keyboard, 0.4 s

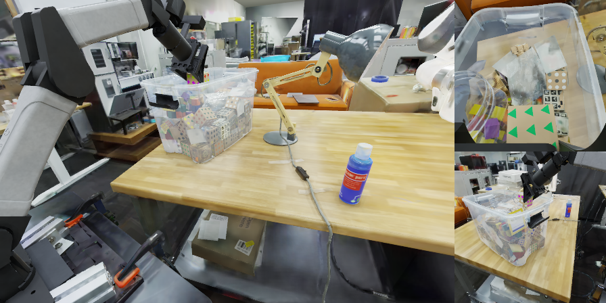R -121 106 711, 33 62 71, 86 12 -50, 54. Camera 391, -3 48 88, 100 6 0

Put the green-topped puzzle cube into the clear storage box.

> a1 f35 w4 k3 j3 x17
